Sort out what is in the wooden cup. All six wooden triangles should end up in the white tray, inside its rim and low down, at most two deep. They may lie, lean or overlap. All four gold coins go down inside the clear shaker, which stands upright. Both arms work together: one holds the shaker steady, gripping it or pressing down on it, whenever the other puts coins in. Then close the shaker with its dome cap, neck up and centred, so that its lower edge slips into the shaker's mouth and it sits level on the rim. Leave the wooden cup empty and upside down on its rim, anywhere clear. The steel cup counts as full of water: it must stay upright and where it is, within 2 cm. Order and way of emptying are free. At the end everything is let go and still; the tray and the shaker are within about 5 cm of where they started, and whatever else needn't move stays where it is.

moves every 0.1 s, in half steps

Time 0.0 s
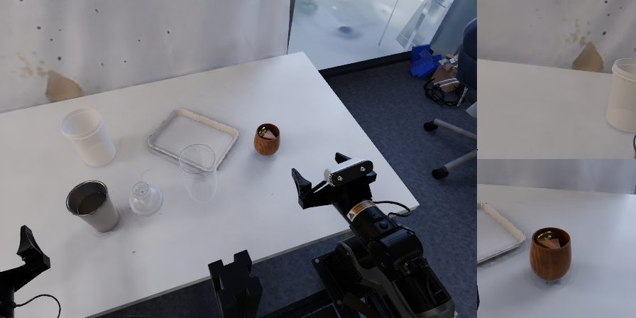C554 R544634343465526590593497537100 L397628296453514587588496548100

R501500502493502504500
R501502502486506508500
R501502506472512516500
R499498507464514518500
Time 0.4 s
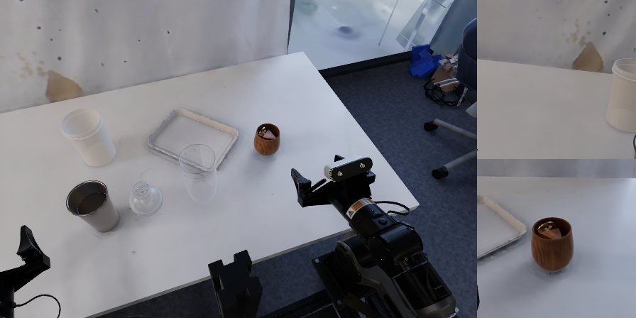C554 R544636344466534588594504534100 L397628296453514587588496548100

R499496510460518523500
R499496510459518525500
R498498513459520525500
R496500514459522525500
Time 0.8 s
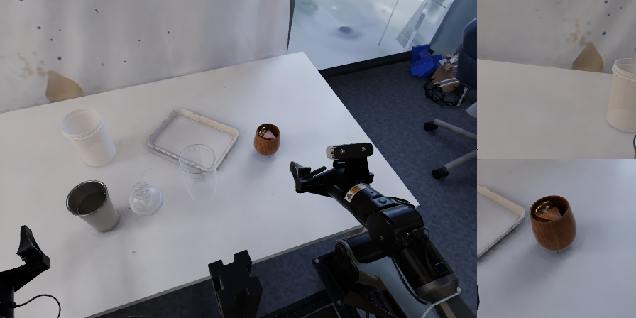C554 R544636345470550581595522522100 L397628296453514587588496548100

R495500516459522525500
R494500517460524527500
R492500518460524527500
R490500519460524527500
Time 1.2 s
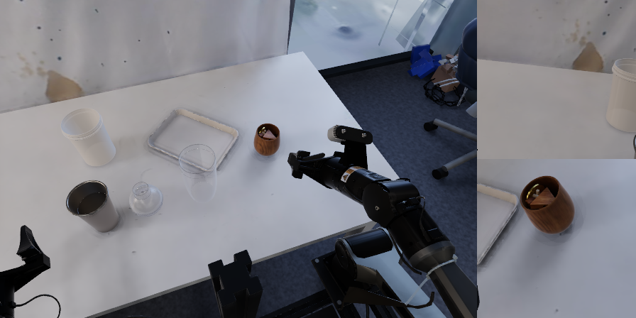C554 R543637348472563572593538503100 L397628296453514587588496548100

R489500522460524527500
R488502523462524526500
R487504526462526526500
R488504527462526526500
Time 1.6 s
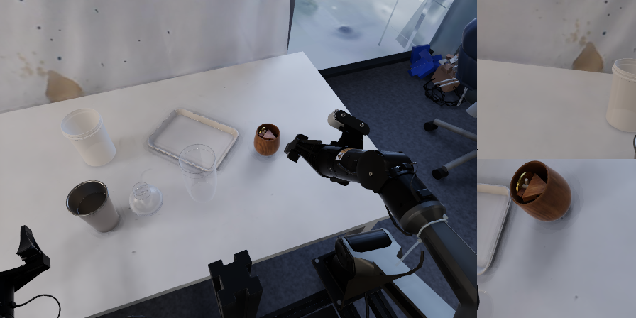C554 R541638351471574560586548482100 L397628296453514587588496548100

R489504529462528526500
R487504530463528528500
R486506533463528528500
R486508533461528529500
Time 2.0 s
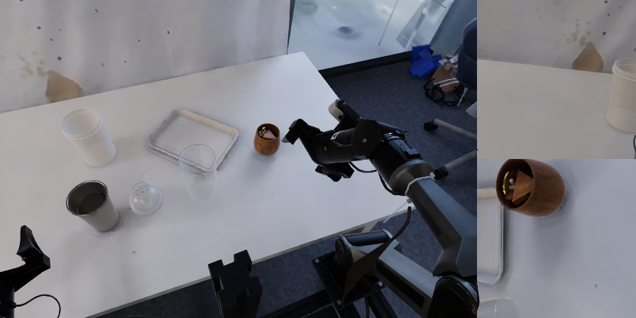C554 R539640356468582548574553458100 L397628296453514587588496548100

R486510536463528528500
R486510536463528528500
R487510537463528528500
R488514539462528526500
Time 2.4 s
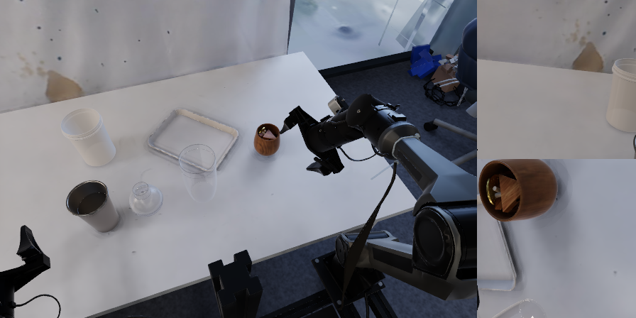C554 R537643361463586534559550437100 L397628296453514587588496548100

R489512541465528527500
R490514540465528527500
R491516542465528527500
R491516542463530528500
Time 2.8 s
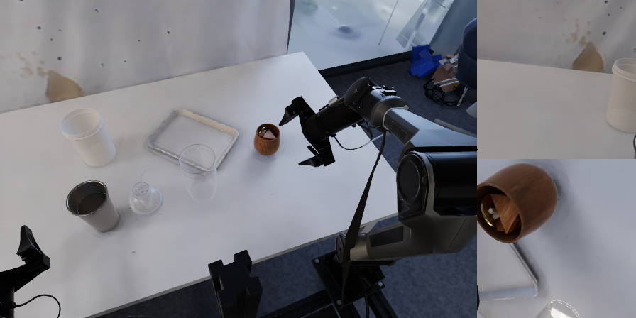C554 R535646368456587524541543420100 L397628296453514587588496548100

R492518543464530529500
R493520545464530529500
R494522547464530529500
R497522548464530529500
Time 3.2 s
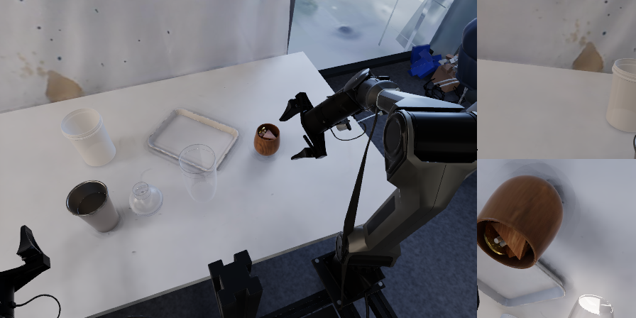C554 R535651375447584515521530407100 L397628296453514587588496548100

R499522547464530529500
R499522544466528529500
R500514532476520523500
R500512528479518521500
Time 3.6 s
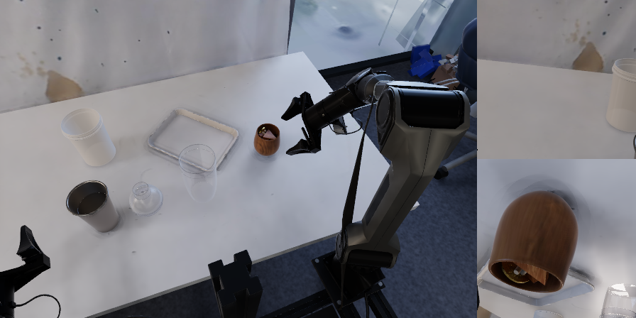C554 R535655381439578510505516401100 L397628296453514587588496548100

R500510525482516517500
R502510524482514517500
R502508520485514515500
R500504516489510513500
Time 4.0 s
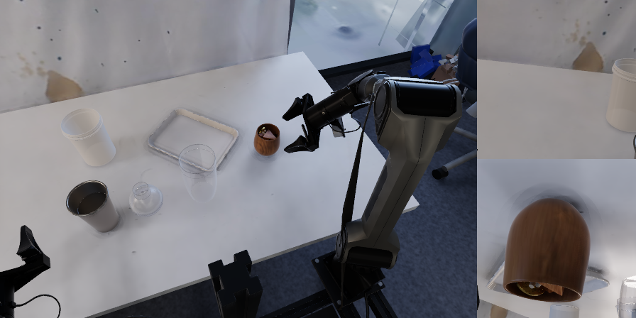C554 R535658384434575508498508400100 L397628296453514587588496548100

R500504516488510511500
R500504516488510511500
R502504515488510511500
R502502512490508510500
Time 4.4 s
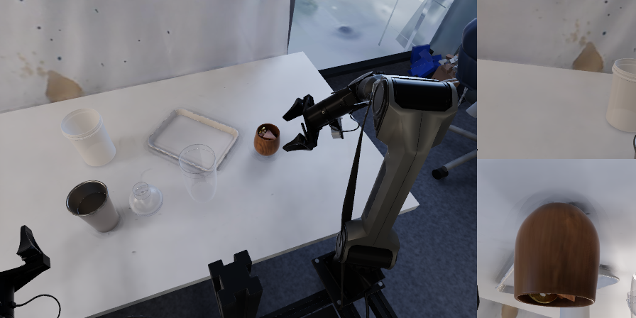C554 R535659387432573507492502400100 L397628296453514587588496548100

R501498511493506508500
R501496506495504507500
R499496503497502506500
R499496503498502505500
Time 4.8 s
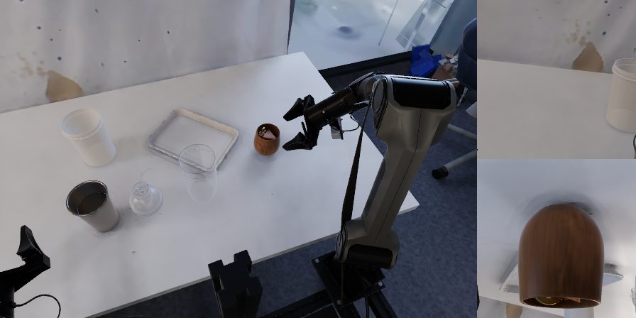C554 R535660387431572507491500400100 L397628296453514587588496548100

R499494503
R501494502
R501496502
hold
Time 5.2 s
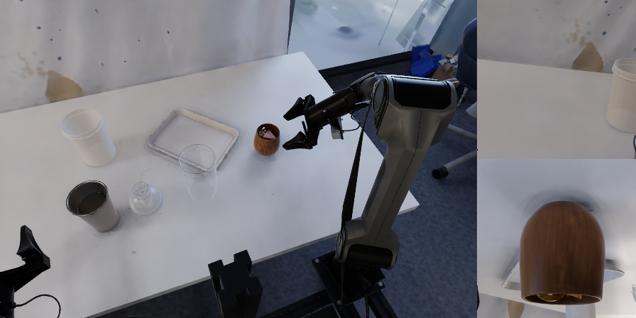C554 R535659388430571507490500401100 L397628296453514587588496548100

hold
hold
hold
R487514501
R471528502
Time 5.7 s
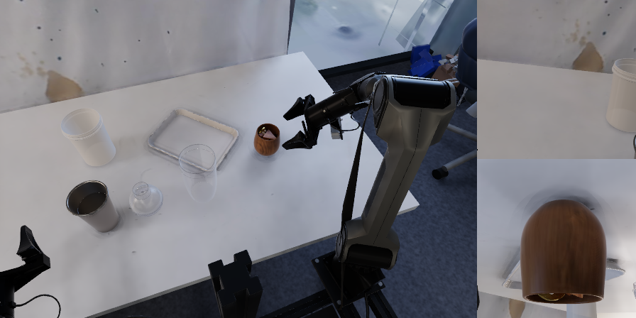C554 R535660388429570507489499401100 L397628296453514587588496548100

R458542503
R453550501
R456548499
R473534497
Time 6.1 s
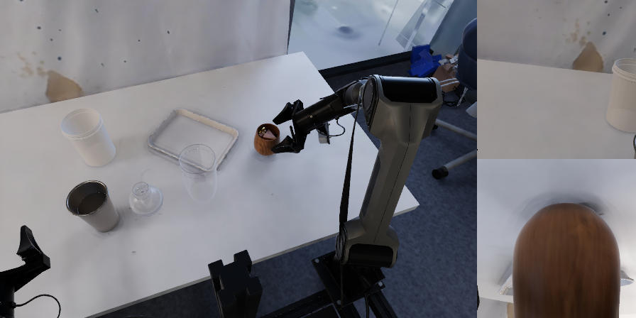C554 R528665389428569507490499401100 L397628296453514587588496548100

R480528497
R482528496
R479528496
R481528495
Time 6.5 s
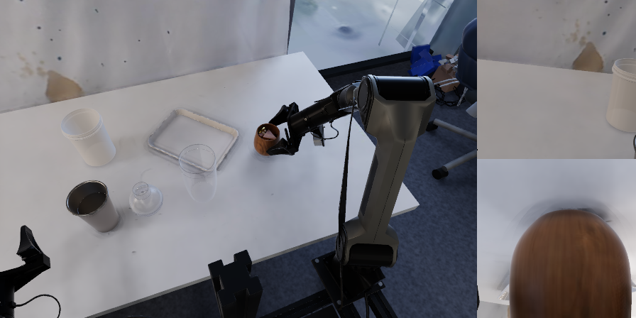C554 R525668390428569508489500401100 L397628296453514587588496548100

R484524495
R485522494
R487522493
R485522494
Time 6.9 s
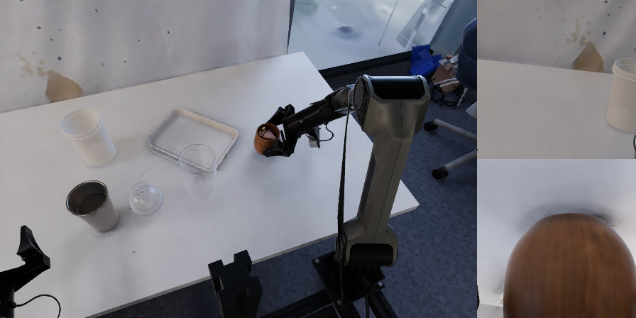C554 R523670390428569508489500401100 L397628296453514587588496548100

R489520492
R493516492
R496512493
R498512492
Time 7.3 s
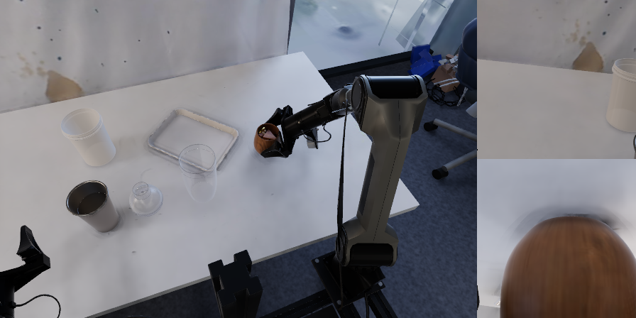C554 R522671390428569508489500401100 L397628296453514587588496548100

R498512492
R498512492498500497461
R499508494498500497461
R500506496499500498475
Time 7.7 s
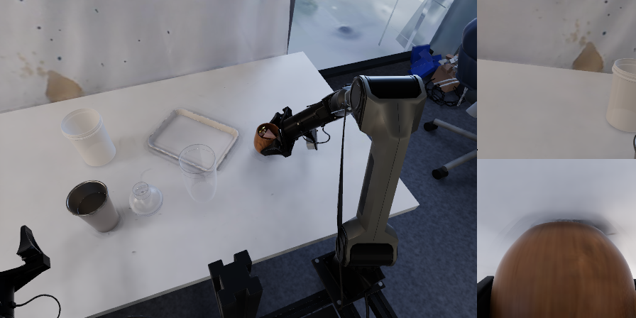C554 R521672389429570507489499401076 L397628296453514587588496548100

R501504497499500498486
R501504497499500498486
R501504497499500498486
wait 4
R502492499501498497490
R502482499503496494490
R498462501507492484490
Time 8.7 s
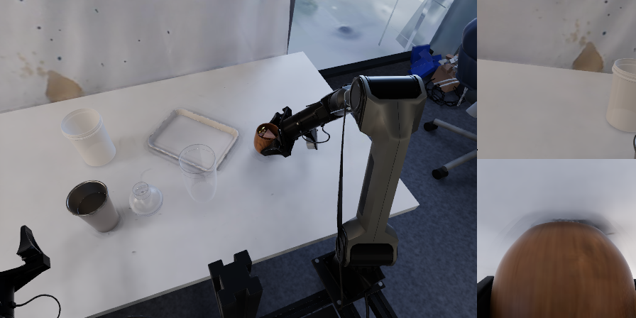C554 R522672389431572507490500401076 L397628296453514587588496548100

R492444502513486479490
R474436510519482473490
R455434523525478470490
R440440532527478466490
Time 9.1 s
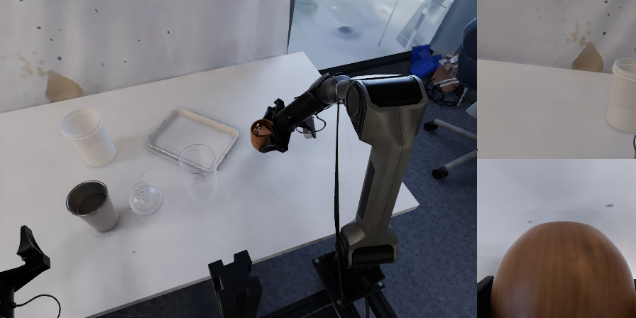C554 R519667388442581506499507400076 L397628296453514587588496548100

R434446533527478466490
R433450535529480465490
R433450535529480465490
R433454535529480465490
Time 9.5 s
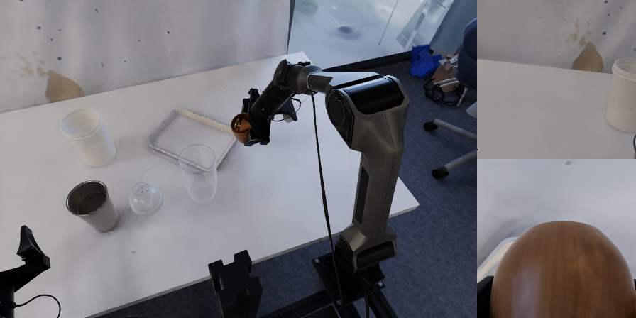C554 R506662392460591510519519404076 L397628296453514587588496548100

R435462536529480465490
R436476533528478464490
R436484533525478463490
R437486531525480463490
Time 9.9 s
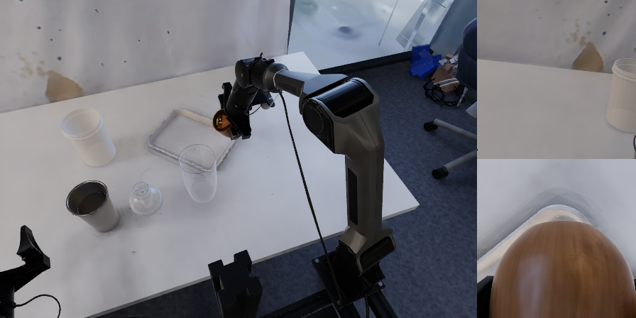C554 R495661396478596519536527411076 L397628296453514587588496548100

R439488530525480463490
R440486529525480463490
R440486529525480463490
R443486530524480461490
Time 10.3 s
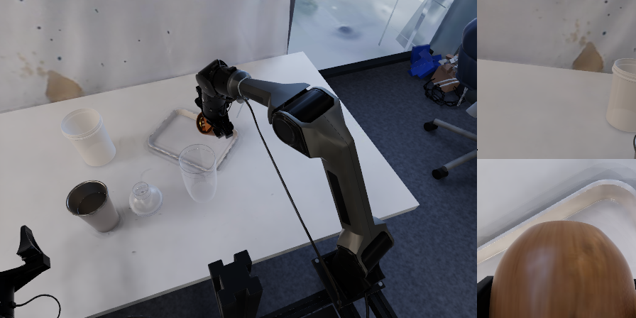C554 R483663399494595529553528420076 L397628296453514587588496548100

R447486528526480460490
R463490523526480460490
R480494518526482460490
R495498516526482460490
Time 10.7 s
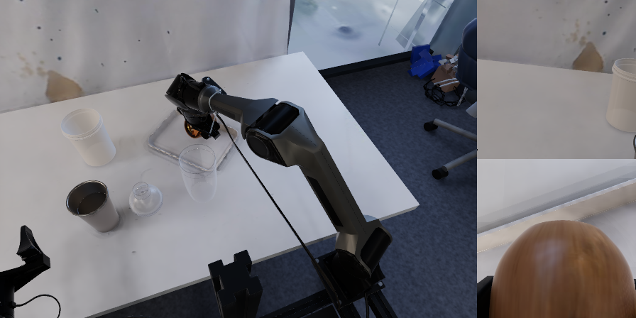C554 R476666401508591540568524431076 L397628296453514587588496548100

R504500516527482462490
R508500514526484465490
R510498513525486467490
R510496510519490473490
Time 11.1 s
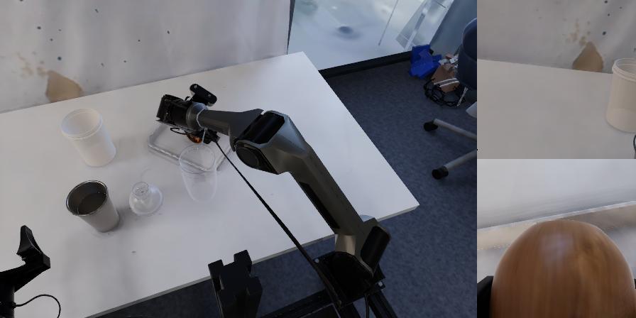C554 R476670402519583552580517443076 L397628296453514587588496548100

R509494511519490476490
R509492511517490477490
R512494509514494481490
R511496508513496481490
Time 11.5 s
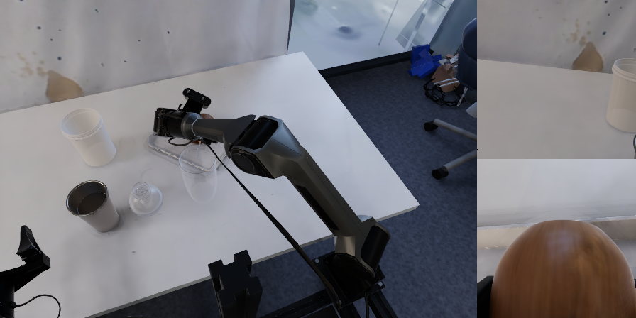C554 R475671403524575561586512451076 L397628296453514587588496548100

R513498507511498482490
R515498506507500487514
R515498506504502491505
R514498504496500500514
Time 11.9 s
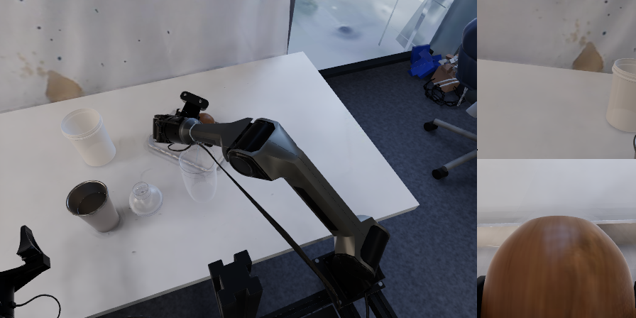C554 R476672402526573564588509454085 L397628296453514587588496548100

R512492505490498510509
R508486507482496521506
R505480509476494532500
R501476511472492536500
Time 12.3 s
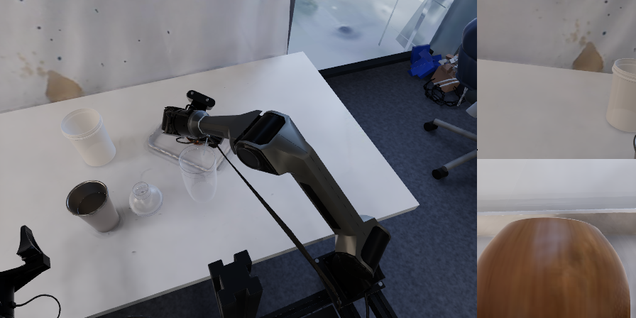C554 R476674402516582556588513455092 L397628296453514587588496548100

R500478509470490537500
R499480507470490537500
R498480505470490537500
R497480506469488538500
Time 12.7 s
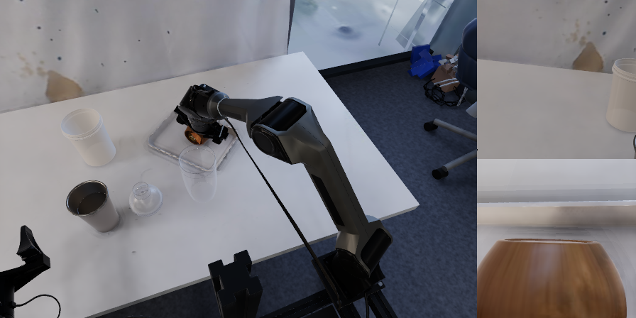C554 R476674402496592539587523456092 L397628296453514587588496548100

R497480506470488540500
R496478505471488539500
R496478505473488538500
R494476506480490530500
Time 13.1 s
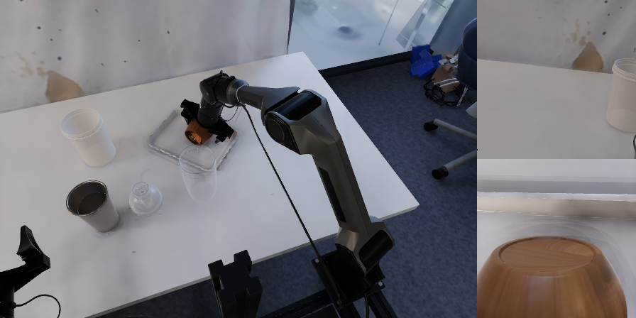C554 R476674402475594522583533455092 L397628296453514587588496548100

R496476505485492522500
R497480504491494512500
R497482504497496506500
R498482505
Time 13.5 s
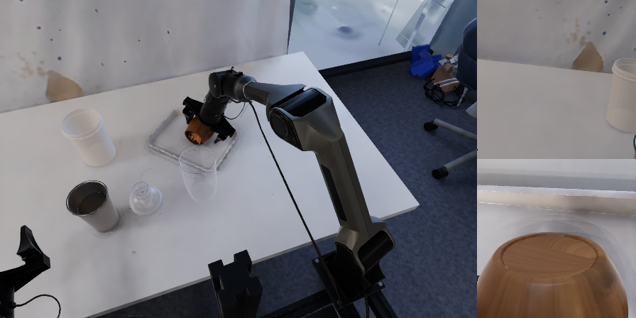C554 R476673402469593517582536456092 L397628296453514587588496548100

R499482507
R499482507
R499482507
R501486506
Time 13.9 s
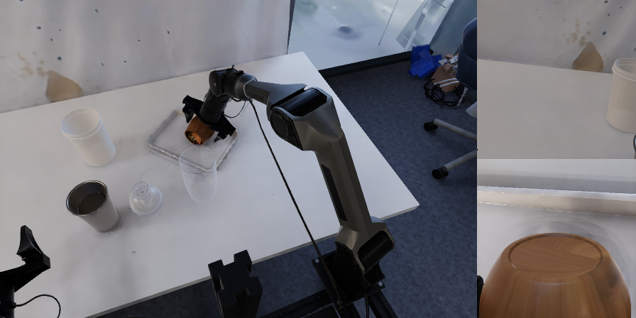C554 R476672402468593517582536456092 L397628296453514587588496548100

R502490503
R501494502
R498494501
R498494501
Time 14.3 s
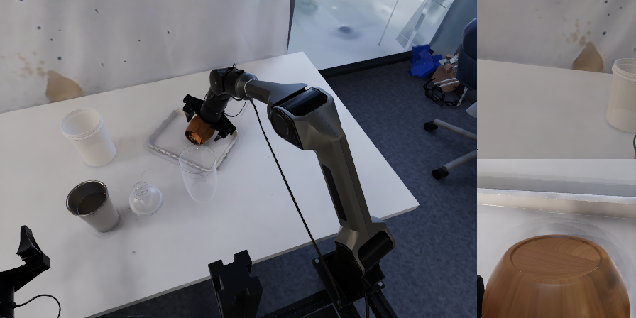C554 R476672402468593516582536456092 L397628296453514587588496548100

R498496501
hold
hold
hold
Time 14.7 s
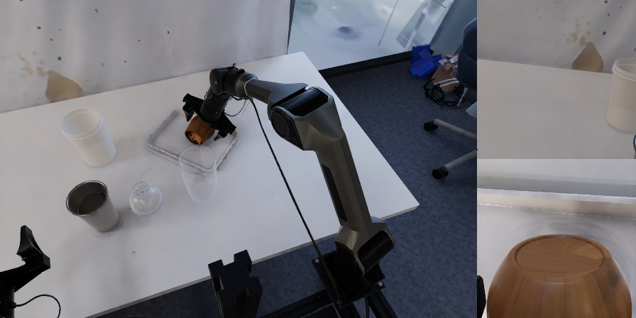C554 R476671403468593517582537456092 L397628296453514587588496548100

R500500500500500500468
R500500500500500500468
R499500498500500500482
R500500500500500500486
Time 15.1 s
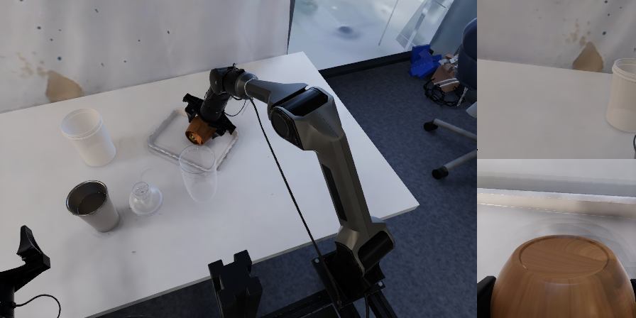C554 R476671403467593517582537456076 L397628296453514587588496548100

R500500500500500500486
R500502500500500500486
R499498498504500500490
R497496499507498501490
R495490498517496497490
R490482499528494496490
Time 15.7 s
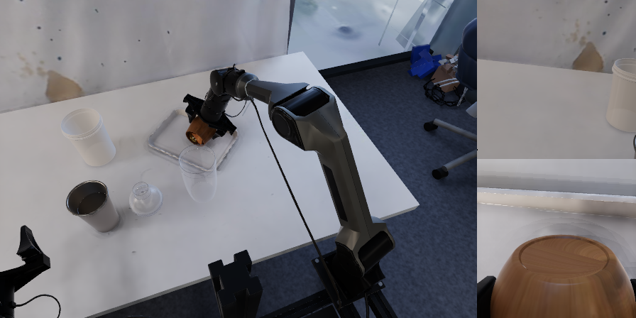C554 R476671402468593520583537458076 L397628296453514587588496548100

R496478500535492497490
R499474503537490497490
R517474506537490497490
R535474510535490497490
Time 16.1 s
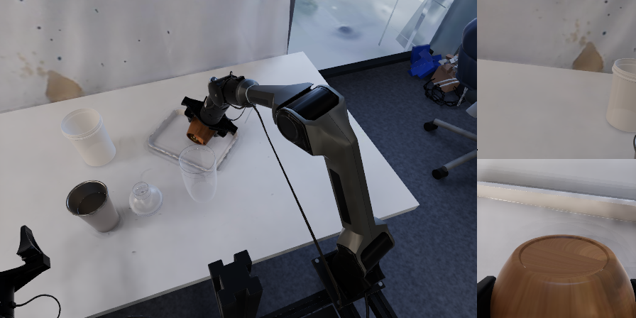C554 R478668401469589534586542470076 L397628296453514587588496548100

R546474513535490497490
R551476517533488498490
R541476528533486498490
R529478536530486497490
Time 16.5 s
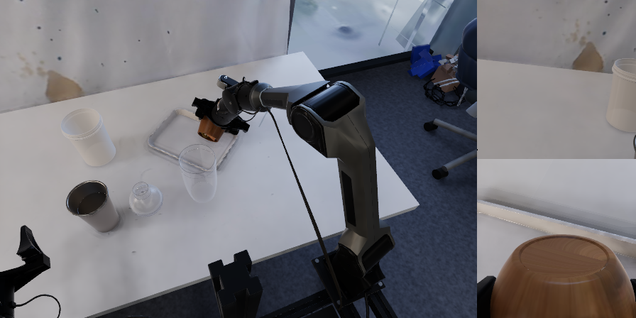C554 R484665402468584543588544480076 L397628296453514587588496548100

R516478541529486498490
R508480543527486499490
R505480545527484499490
R503482546525486500490
